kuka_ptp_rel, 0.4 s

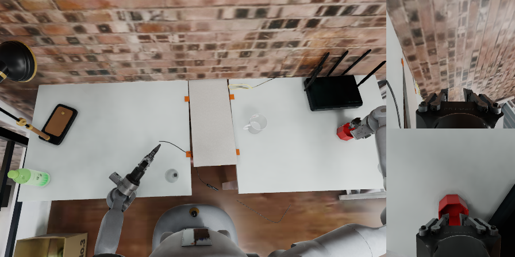R joints 20 21 -82 50 -24 35 -46, 472 -752 88, 17 -24 -96, 90 44 5, 22. L joints -88 68 150 -90 -83 25 51, 418 148 143, 73 -63 27, -35 0 94, 31. Camera 168 5 1148, 31 -1 -95, -4 -100 0

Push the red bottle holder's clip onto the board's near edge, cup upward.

R: PTP_REL {A1 -1.02, A2 1.47, A3 1.26, A4 -0.98, A5 -2.36, A6 0.30, A7 -1.24}
R: GRIP(22.1)
L: GRIP(32.5)
